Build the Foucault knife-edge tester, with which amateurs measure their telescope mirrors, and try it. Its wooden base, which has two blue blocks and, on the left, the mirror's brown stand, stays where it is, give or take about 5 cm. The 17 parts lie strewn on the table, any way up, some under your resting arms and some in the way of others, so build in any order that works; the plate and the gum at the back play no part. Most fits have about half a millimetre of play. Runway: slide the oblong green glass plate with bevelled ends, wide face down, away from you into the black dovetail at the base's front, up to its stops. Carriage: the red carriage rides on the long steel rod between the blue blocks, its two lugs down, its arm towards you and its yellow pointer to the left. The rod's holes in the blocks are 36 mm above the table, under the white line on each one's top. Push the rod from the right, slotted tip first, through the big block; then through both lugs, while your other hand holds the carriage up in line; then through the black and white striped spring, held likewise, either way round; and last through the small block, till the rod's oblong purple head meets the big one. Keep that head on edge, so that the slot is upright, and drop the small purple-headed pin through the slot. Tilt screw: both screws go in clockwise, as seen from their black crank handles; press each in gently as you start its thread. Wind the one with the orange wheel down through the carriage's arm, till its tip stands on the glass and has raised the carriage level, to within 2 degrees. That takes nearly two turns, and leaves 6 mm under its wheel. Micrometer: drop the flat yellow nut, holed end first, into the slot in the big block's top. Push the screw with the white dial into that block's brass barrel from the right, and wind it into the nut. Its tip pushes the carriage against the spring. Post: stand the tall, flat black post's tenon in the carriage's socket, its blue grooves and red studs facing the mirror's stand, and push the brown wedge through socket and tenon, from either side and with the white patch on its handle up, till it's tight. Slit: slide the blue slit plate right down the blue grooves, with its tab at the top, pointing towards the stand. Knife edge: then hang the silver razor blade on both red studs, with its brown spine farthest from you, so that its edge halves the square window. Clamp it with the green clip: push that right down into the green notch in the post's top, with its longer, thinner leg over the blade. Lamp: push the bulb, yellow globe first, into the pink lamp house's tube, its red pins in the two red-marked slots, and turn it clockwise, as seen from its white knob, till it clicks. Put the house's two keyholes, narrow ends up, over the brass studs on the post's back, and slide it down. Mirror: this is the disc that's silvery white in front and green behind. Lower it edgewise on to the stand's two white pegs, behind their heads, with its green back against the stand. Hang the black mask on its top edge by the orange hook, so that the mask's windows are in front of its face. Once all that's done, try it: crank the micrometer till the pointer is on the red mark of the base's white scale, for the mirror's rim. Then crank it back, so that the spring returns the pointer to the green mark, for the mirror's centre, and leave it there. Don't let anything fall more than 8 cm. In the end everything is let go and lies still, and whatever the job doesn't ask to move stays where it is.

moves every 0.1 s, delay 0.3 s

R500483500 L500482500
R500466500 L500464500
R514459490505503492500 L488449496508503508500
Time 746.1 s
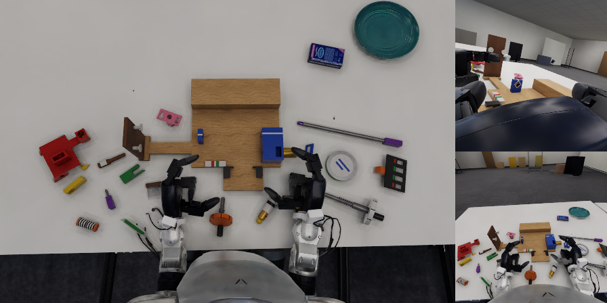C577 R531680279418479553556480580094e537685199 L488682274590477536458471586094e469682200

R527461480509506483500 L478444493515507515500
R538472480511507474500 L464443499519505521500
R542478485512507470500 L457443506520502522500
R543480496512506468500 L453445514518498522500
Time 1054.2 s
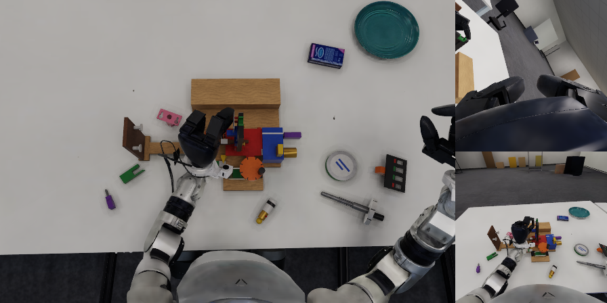C577 R576615289420504560530416546014e579660227 L502663305561499579501400498037e466675240

L499502502
L499502502
L498502502
L499502501
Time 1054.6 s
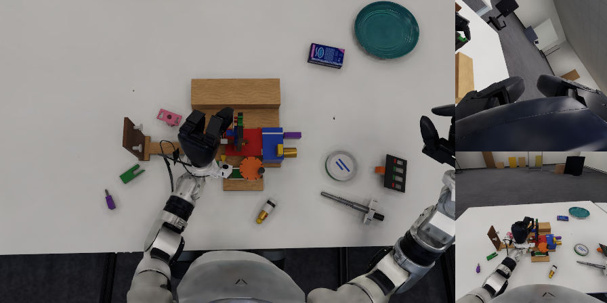C577 R576615289420504560530416546014e579660227 L502664306561500579501400499037e466675240

L499502501
L499501501
hold
L499501501499500501490
L499501501
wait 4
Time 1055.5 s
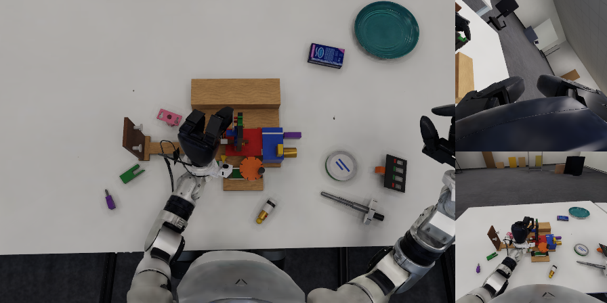C577 R576615289420504560530416546014e579660227 L502664306561500580500400499037e467675240

L501500500
L502500500
L503500500
L505500499
L505500499
L506500499
L506500499
L507500499
L508501499
L500500500500500500490
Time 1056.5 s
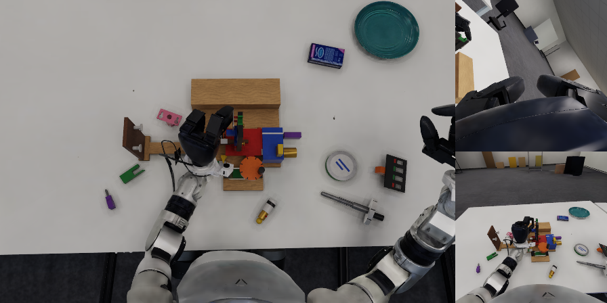C577 R576615289420504560530416546014e579660227 L502664307559500581500400500037e467675241

L500500500
L501499499
L501499498
L501498498
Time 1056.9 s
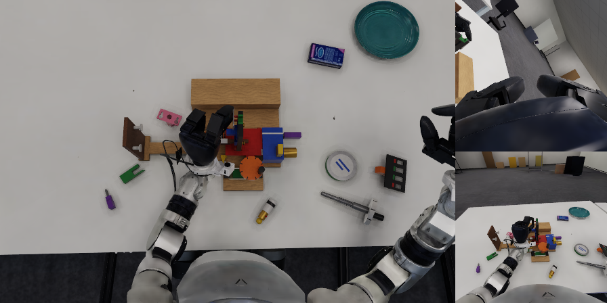C577 R576615289420504560530416546014e579660227 L502664307558500581500400500037e468675241

L502498497
L502498498
L502498498
L502498498
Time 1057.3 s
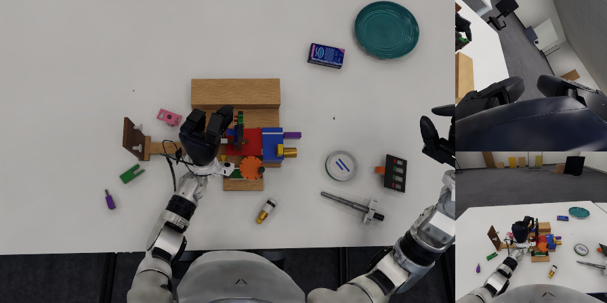C577 R576615289420504560530416546014e579660227 L502664307558501581500400501037e467675241

L501498498
L499498498
L499498498
L500498499
L500498499
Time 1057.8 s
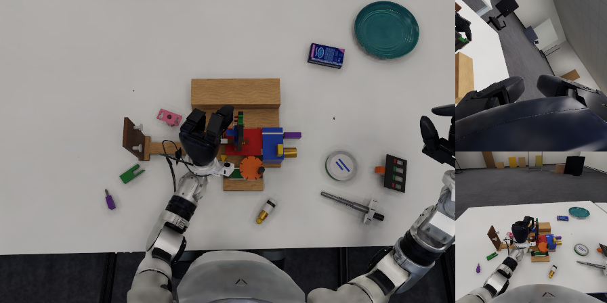C577 R576615289420504560530416546014e579660227 L502664307559501581500400501037e467675240

hold
L500498499
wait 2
L499498498501499500490
L499497497
L499498498
hold
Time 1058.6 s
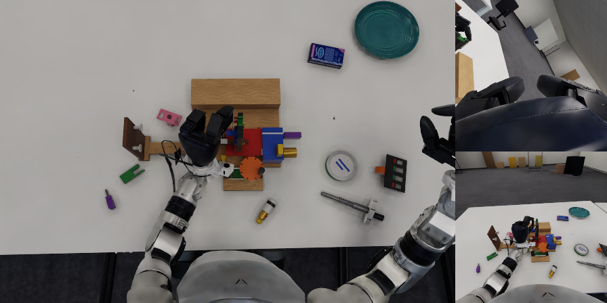C577 R576615289420504560530416546014e579660227 L502664306559501580500400501037e467675240

hold
hold
L499501500500499501490
L499502501
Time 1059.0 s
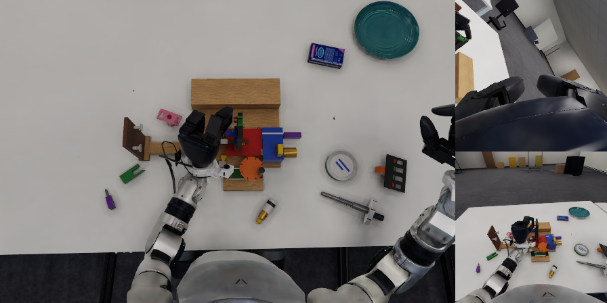C577 R576615289420504560530416546014e579660227 L502663306559500581500400500037e467676239

hold
hold
hold
hold
hold
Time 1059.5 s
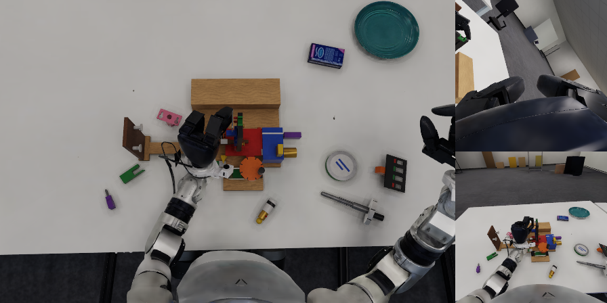C577 R576615289420504560530416546014e579660227 L502663306558500581500400500037e467676239

L502499500
L503499500
L503499500
L503499500
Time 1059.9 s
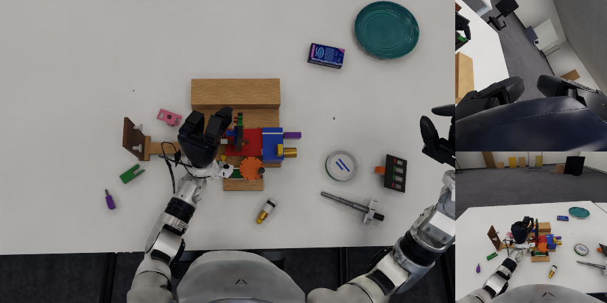C577 R576615289420504560530416546014e579660227 L502663306558501581501400500037e467676239

L504499500
L505499500
L505499500
L505500500
L506500500
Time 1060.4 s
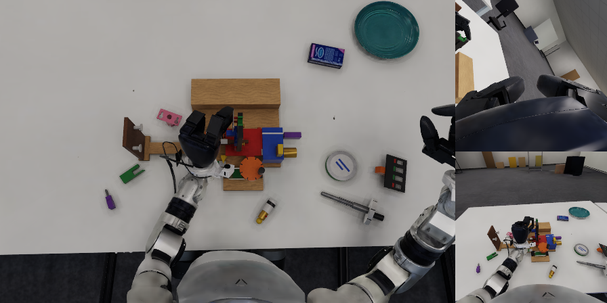C577 R576615289420504560530416546014e579660227 L502663306558500582501400500037e467676239

L507500500
L500500500500500500490
hold
hold
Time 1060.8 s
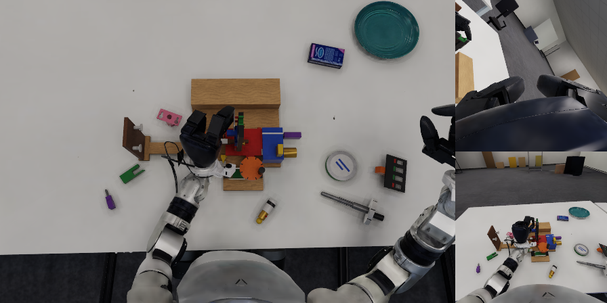C577 R576615289420504560530416546014e579660227 L503663306557500582500400500037e468676240

hold
hold
L499500500
L497500500
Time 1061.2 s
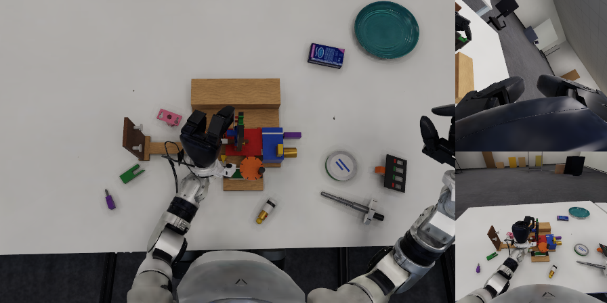C577 R576615289420504560530416546014e579660227 L503663306557500582500400500037e468676240

L498500500
hold
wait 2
L498502500500498499490
L497504500500496500490
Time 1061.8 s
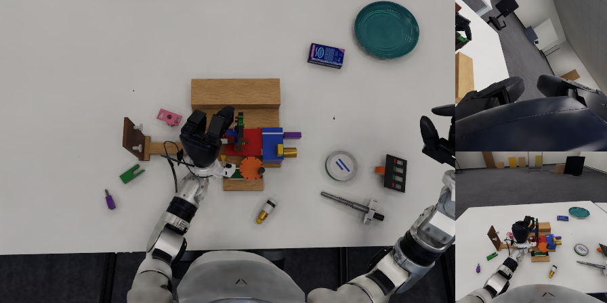C577 R576615289420504560530416546014e579660227 L503663306558500582500400500037e467676240

L497504500500496500490
L498503501
L499502500
hold
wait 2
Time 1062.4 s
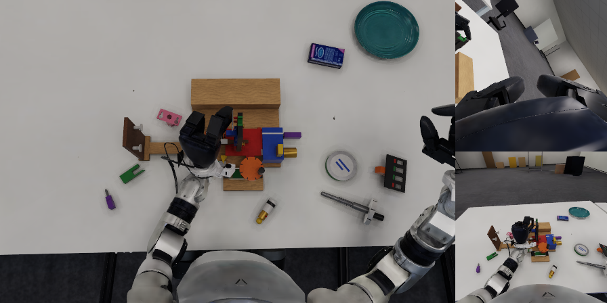C577 R576615289420504560530416546014e579660227 L502663306555500583500400499037e468676239

L500501500
L500502500
hold
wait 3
L502501501
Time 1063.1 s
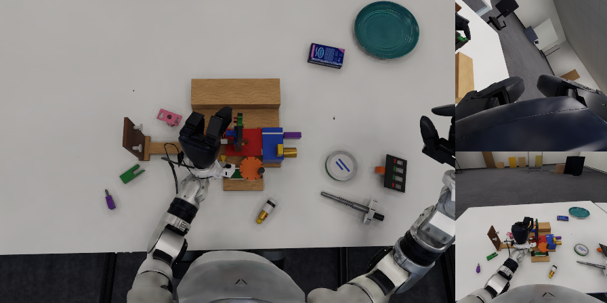C577 R576615289420504560530416546014e579660227 L501664306554499584500400499037e468676239

L503501501500501501490
L504501501
L504501500
L505501500
L506501500
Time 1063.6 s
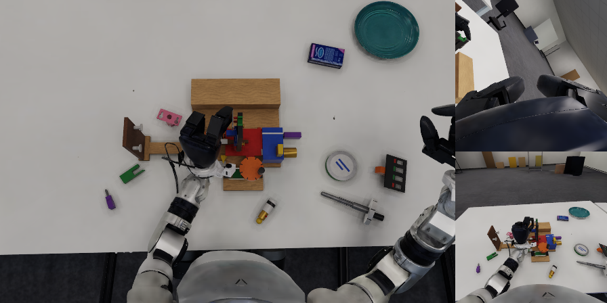C577 R576615289420504560530416546014e579660227 L502664306555499584500400499037e468676240

L506501500
L500500500500500500490
hold
hold
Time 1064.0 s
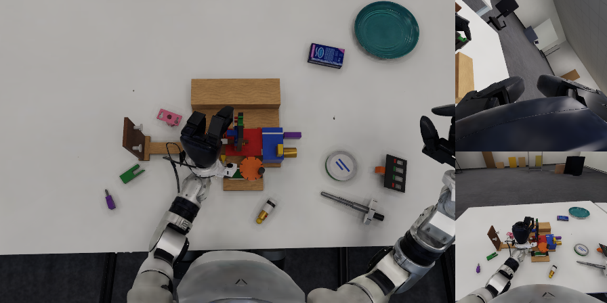C577 R576615289420504560530416546014e579660227 L502664306554498584500400498037e469675240

hold
L500500500
L498500500
hold
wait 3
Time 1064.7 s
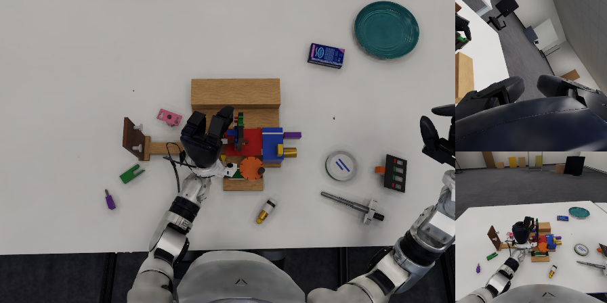C577 R576615289420504560530416546014e579660227 L502664306554498584500400498037e469675240

L493499500
L486498500
L485497498499503493490
L486495497499506487490
L489494496499509482490
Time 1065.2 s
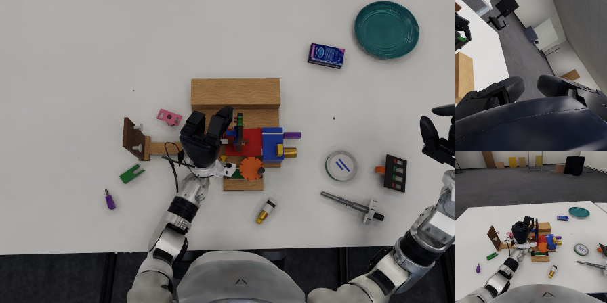C577 R576615289420504560530416546014e579660227 L502664306555499583501400499037e468676240

L490493495499509481490
L492496498499505487490
L492496498499505489490
L492497498499505488490
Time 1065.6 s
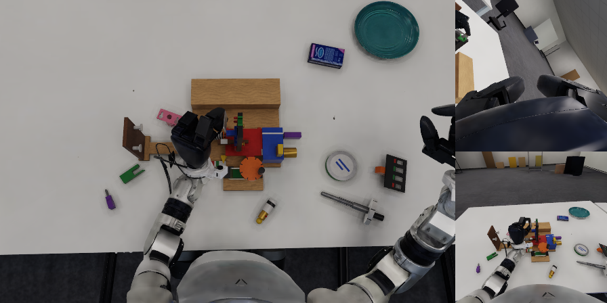C577 R576615289420504560530416546014e579660227 L498663305561493579487401502037e466676239

L492496497499505488490e505502497
L491497497499505487490e506503497
L491496497499506487490
L494497497500506489490
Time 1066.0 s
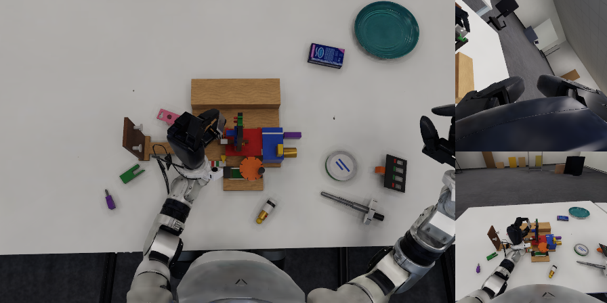C577 R576615289420504560530416546014e579660227 L496662304565487574475403504037e465676239

L495498499500503492490
L497499500500501496490
L498498501
L499498501
